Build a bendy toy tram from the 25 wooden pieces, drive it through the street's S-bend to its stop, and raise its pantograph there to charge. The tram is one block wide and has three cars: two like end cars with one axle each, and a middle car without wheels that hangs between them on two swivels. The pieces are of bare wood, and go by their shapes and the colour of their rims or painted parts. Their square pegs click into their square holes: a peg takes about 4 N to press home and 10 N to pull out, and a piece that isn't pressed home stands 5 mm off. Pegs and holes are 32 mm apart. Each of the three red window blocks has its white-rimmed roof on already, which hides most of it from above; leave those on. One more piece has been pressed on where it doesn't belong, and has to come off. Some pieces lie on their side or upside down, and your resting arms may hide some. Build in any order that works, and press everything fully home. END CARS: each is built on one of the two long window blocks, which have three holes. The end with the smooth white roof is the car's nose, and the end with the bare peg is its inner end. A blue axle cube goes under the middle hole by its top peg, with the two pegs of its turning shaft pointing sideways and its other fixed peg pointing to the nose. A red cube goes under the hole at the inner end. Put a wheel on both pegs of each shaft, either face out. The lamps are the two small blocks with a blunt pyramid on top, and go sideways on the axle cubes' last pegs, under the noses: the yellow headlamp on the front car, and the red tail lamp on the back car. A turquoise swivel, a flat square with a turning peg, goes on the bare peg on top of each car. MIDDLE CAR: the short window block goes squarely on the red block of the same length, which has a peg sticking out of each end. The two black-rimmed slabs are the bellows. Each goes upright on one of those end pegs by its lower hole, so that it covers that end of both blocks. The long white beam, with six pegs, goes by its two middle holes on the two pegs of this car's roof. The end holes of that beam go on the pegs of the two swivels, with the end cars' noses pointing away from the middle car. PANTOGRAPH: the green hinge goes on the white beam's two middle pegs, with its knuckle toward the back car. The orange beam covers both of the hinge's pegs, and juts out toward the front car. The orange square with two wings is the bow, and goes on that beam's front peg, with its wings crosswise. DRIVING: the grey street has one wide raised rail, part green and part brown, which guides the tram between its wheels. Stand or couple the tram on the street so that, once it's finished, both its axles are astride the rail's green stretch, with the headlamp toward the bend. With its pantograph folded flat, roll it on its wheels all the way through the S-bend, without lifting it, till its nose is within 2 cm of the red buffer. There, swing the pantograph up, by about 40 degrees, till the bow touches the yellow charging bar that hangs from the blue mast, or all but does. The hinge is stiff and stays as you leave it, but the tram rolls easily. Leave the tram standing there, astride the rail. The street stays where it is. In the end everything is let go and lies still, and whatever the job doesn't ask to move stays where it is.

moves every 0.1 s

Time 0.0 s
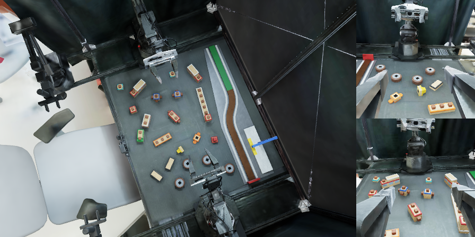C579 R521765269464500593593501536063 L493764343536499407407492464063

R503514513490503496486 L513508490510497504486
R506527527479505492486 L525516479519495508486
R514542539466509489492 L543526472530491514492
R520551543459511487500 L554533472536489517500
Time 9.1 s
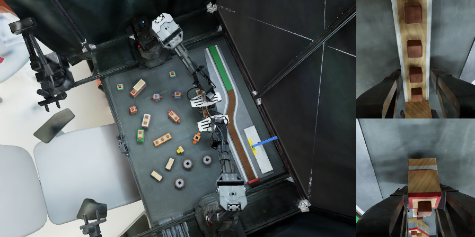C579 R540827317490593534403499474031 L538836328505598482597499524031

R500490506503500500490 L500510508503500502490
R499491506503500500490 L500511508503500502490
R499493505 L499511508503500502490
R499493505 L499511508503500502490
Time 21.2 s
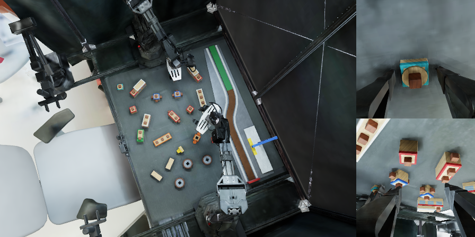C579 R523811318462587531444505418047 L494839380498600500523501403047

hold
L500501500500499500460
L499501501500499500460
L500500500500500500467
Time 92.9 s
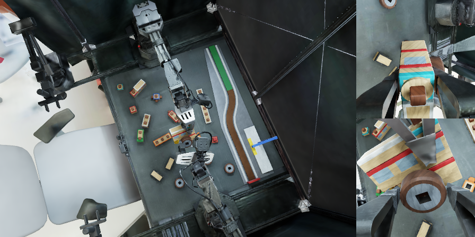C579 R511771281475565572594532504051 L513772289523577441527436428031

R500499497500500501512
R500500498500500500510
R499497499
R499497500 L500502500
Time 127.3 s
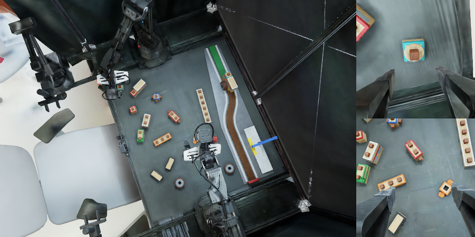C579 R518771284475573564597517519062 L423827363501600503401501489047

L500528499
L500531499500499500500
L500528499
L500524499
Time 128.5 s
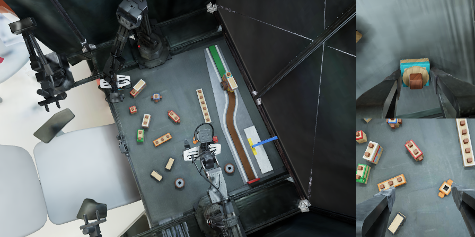C579 R518771284475573564597517519062 L423840363501600503401501488031

L501500500500500500470
L500500501500500500470
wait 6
L500488500
L499476501
L501469496500507500490
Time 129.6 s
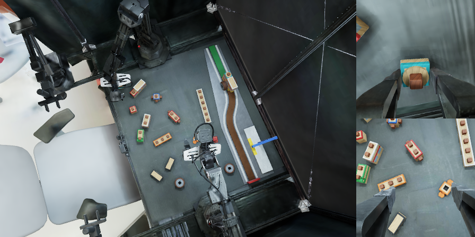C579 R518771284475573564597517519062 L424836364502600504401502489031

L502467489500514501490
L506471483500524502490
L511475479501529503490
L510481480501526503490
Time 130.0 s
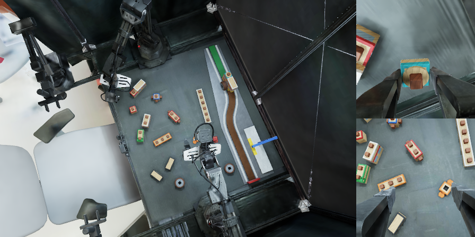C579 R518771284475573564597517519062 L428828361503600507402502519031

L508485482500522503490
L507487483499520503490
L507488483499521503490
L511488481500525504490
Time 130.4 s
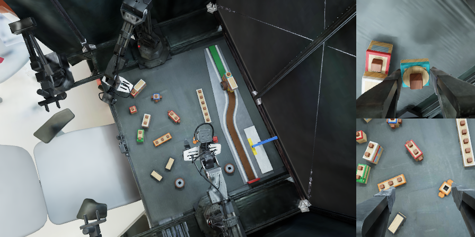C579 R518771284475573564597517519062 L432826358503600508412499547031

L514488480500528504490
L515490481500524504490
L514493485499518503490
L513499490497508501490
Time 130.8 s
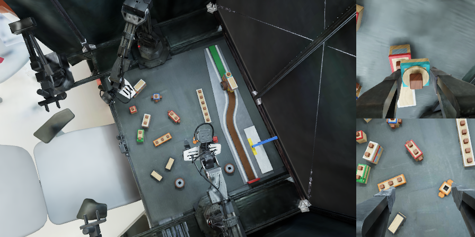C579 R518771284475573564597517519062 L438824354503600508428496569031

L513504495496500500490
L509503498496498500490
L504500498
L501498498
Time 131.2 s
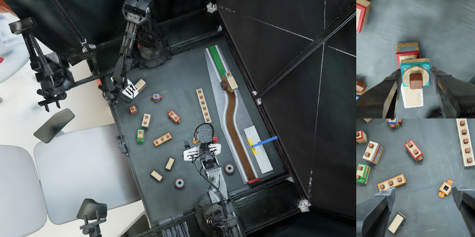C579 R518771284475573564597517519062 L441825354503600506428498569030

L500497497
L500497497
L500497497
L500498497
L499498497
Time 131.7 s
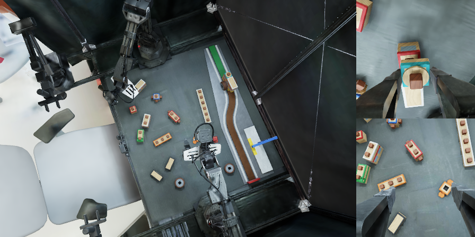C579 R518771284475573564597517519062 L441825353503600505428499569030

L499498498
L499498498
L499499499
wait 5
L501501498499499500490
L502503496497498500490
L504505498498497500490
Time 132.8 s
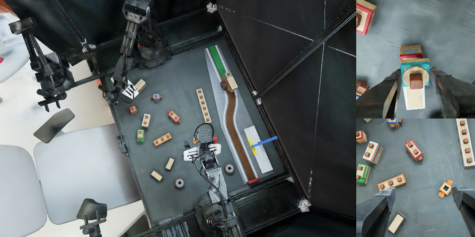C579 R518771284475573564597517519062 L441825352502600502427500568030

L505507501
L506508505
L506509508
L506509509
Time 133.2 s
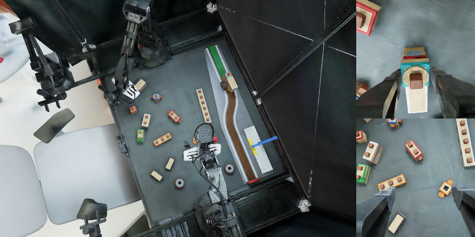C579 R518771284475573564597517519062 L441826351502600501426500567031

L506508508
L505507508
L504507507
L504507507
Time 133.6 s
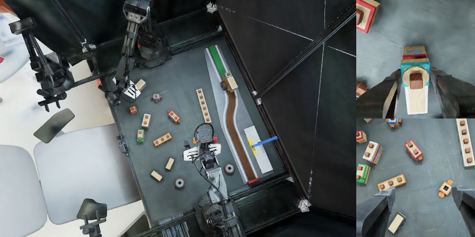C579 R518771284475573564597517519062 L442827352502600501425500566031

L504506506
L504506507
L504505506
L504505506
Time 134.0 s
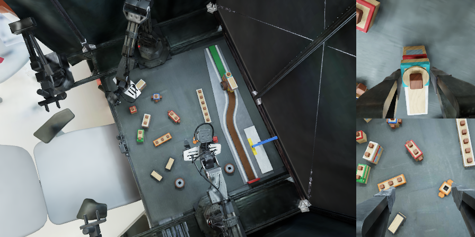C579 R518771284475573564597517519062 L442828352501600501425500566031

L503506506
L503506506
L502505504
L502507504
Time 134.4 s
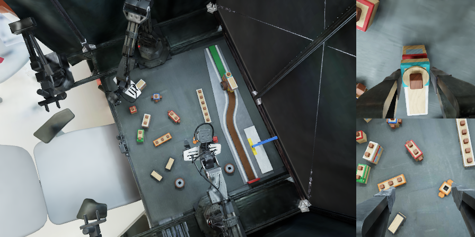C579 R518771284475573564597517519062 L443829353502600501425500566031

L502509504
L502510505
L502512506
L503513507503500498490
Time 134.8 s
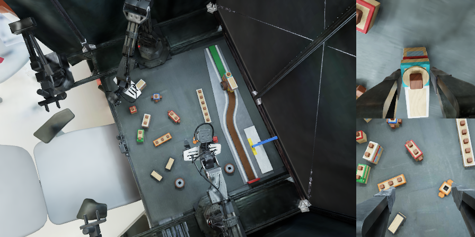C579 R518771284475573564597517519062 L442829352501600500425501566031

L503514508504500498490
L500500500500500500490
hold
L501502502
L501502502
L500493502
L500483501
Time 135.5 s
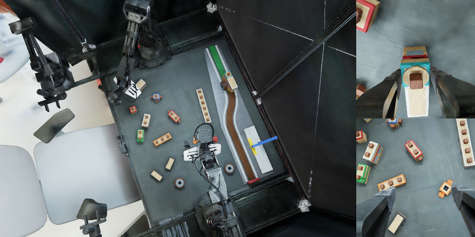C579 R518771284475573564597517519062 L443828353501600500425501566031

L494480499503503500490
L489482497505505500490
L487490498506507500490
L485496499507507500490
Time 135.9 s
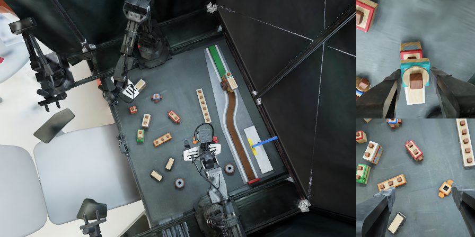C579 R518771284475573564597517519062 L441822352502600505428497569031

L496505502504503499490
L506510505500498498490
L507509504499498498490
L505507505
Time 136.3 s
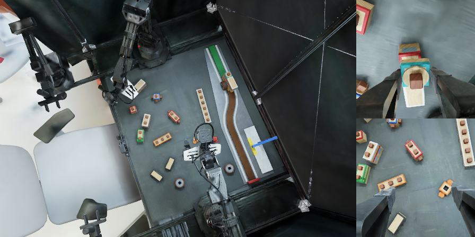C579 R518771284475573564597517519062 L441824352503600506428498570031

L503503503
L502502503
L502502503
L502502503
L501501502
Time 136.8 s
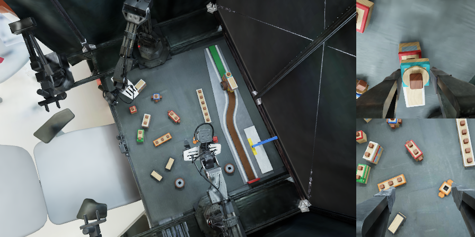C579 R518771284475573564597517519062 L441825353503600506428498569031

L501501501
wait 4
L500502499498498501490
L501503498496497501490
L502504498496497501490
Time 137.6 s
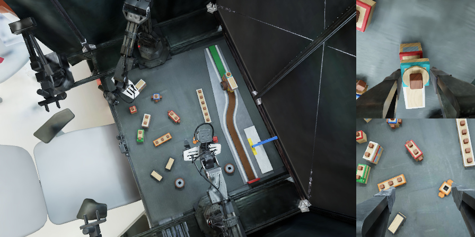C579 R518771284475573564597517519062 L441826353503600504426499568031

L502505499497498500490
L503505501
L503505502
L503505502
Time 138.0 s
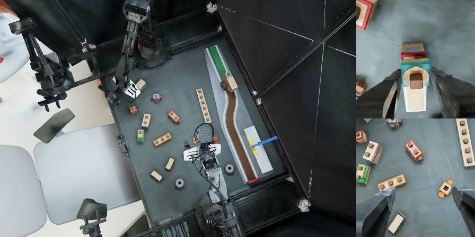C579 R518771284475573564597517519062 L442827353503600502425501566031

L502505503
L502504502
L501503502
L501502501
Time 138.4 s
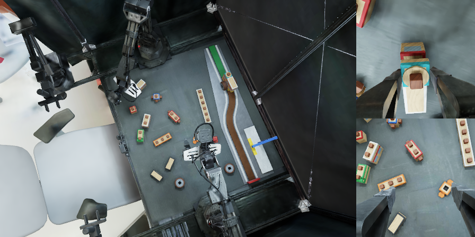C579 R518771284475573564597517519062 L443829354503600502425501566031

L501501501
L501501501
L501502500
L500502500
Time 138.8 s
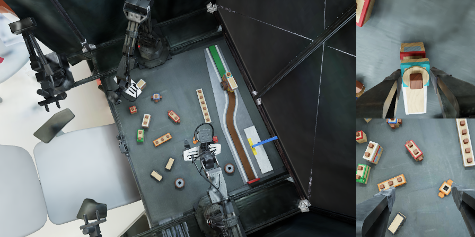C579 R518771284475573564597517519062 L443829354502600502425501566031

hold
L500502500
L500503500
L500505501
L500507501
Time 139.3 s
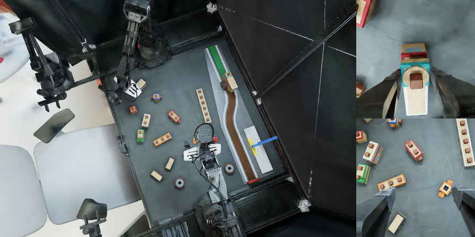C579 R518771284475573564597517519062 L443829354502600501425501566031

L500509502
L500509502
L501509503502501500490
L500509504503501500490
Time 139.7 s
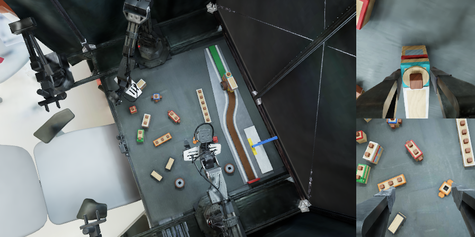C579 R518771284475573564597517519062 L443831354502600501425501566031

L501507504
L501506504
L500502501
L499500499500501500490
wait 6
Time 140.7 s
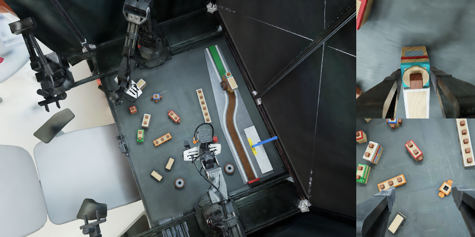C579 R518771284475573564597517519062 L443832354502600502425501566031

L500500499500500500517
L500500499500500500517
L499500499500500500515
hold
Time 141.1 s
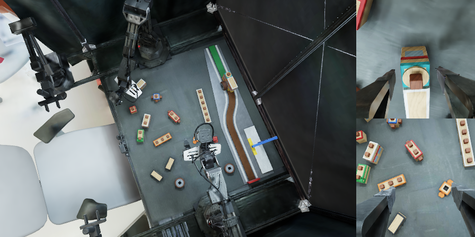C579 R518771284475573564597517519062 L443832354502600502425500567046

hold
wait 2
L500487499
L499474500
L505467497499505501500
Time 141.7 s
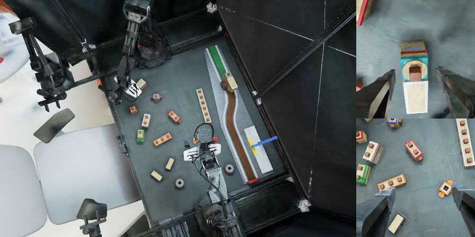C579 R518771284475573564597517519062 L444828354503600503426500568046

L511467494499511501500
L522473491499520502500
L530477489498527502500
L529484490498525502514
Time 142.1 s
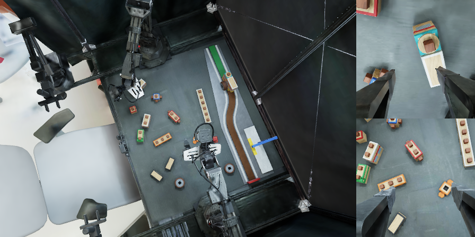C579 R518771284475573564597517519062 L452820352502600502448499585049

L524488491498520502514
L520491493498518502508
L519492493498518501500
L525493493498522501500
